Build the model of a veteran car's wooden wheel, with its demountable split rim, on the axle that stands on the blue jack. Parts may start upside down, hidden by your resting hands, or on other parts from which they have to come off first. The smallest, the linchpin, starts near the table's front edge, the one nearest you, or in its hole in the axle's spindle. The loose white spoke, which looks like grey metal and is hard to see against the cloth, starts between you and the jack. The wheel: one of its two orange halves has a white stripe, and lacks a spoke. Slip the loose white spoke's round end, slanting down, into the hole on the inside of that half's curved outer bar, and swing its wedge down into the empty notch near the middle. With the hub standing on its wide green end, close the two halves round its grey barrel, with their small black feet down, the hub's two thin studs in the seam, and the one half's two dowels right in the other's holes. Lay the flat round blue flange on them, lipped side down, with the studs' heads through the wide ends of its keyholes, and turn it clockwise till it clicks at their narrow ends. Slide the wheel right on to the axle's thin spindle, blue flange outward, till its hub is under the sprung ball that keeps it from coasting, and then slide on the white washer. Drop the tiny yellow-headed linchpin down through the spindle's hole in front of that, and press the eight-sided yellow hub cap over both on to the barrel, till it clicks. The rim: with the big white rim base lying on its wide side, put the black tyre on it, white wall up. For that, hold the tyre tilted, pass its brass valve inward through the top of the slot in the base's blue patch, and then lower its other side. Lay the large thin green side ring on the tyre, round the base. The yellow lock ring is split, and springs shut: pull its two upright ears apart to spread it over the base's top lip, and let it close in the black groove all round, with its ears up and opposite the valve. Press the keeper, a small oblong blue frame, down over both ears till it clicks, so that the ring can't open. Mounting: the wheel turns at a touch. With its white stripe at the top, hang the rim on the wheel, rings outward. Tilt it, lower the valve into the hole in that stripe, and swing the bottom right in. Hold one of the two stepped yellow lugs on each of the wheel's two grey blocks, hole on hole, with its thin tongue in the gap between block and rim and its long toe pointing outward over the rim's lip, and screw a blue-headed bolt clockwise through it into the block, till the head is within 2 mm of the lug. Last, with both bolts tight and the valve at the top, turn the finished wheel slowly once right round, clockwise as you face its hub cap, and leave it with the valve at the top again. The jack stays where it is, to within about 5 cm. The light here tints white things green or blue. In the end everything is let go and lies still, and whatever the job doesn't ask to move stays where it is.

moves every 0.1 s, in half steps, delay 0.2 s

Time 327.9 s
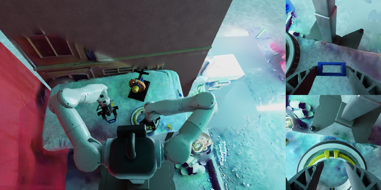C560 R512799360497600496405496468040e584698352 L444796368516589458407500464047e406680346

R479498444469532527500e535510469
R471492445466540530500e539512462
R462482450464546535500e543514456
R453470460462552540500e545514449
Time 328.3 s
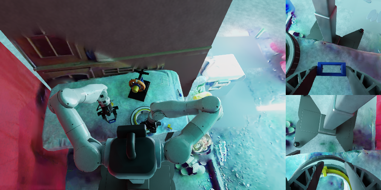C560 R509800351480596481403478487040e589699348 L444796368516589458407500464047e406680346

R449460479461560545500e545516443
R450450504465568548500e546518435
R458442531466574547500e544520430
R471436558467578549500e538520426
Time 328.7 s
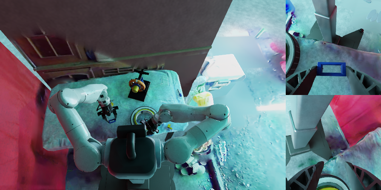C560 R497792344438573473423450539040e599703336 L444796368516589458407500464047e406680346

R493438584470584550500e535522423
R524446602471588547500e531522418
R555456612474592544500e525524414
R588472614474594540500e518524412
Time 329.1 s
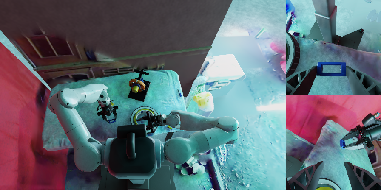C560 R493778359409541508483445582040e607707320 L444796368516589458407500464047e406680346

R618492603473594536500e512524414
R644512587474596533500e507522416
R662532561475592529500e500524416
R670544536473590525500e495526419
